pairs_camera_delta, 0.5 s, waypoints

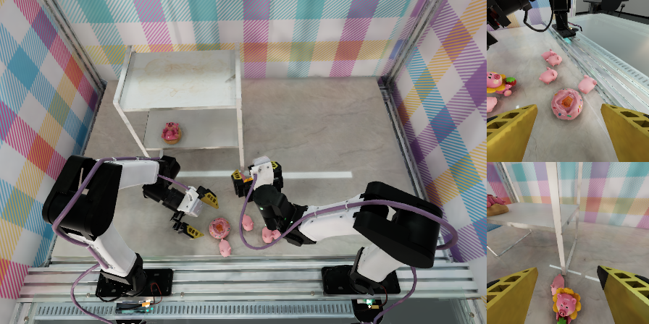R 27 20 824, -30 -67 67, 95 -28 14, 82. L -102 165 822, 81 54 22, -41 79 -45, 84. Camera 854, -1 -50 -87

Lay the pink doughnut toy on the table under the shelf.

R: position x=+0 y=+0 z=+0 grip=-1 | L: position x=+31 y=+20 z=+32 rotation rx=+1.2 ry=-0.1 rz=-0.9 grip=+1
